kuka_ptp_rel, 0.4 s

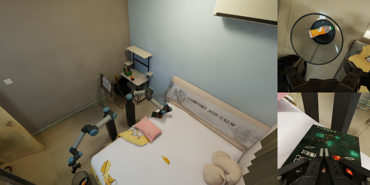R joints -338 -29 62 -73 -108 -194, -519 -525 674, 56 57 -61, 71 -70 -1, 1. L joints -75 -8 42 -130 -82 85, -385 1046 509, -16 6 -99, 34 -94 -11, 76. Camera -1479 746 2666, 57 -47 -67, -65 -76 -1

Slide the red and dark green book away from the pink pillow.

R: PTP_REL {A1 0.40, A2 0.23, A3 -0.43, A4 0.28, A5 0.31, A6 0.27}
R: GRIP(0.3)
L: GRIP(76.4)
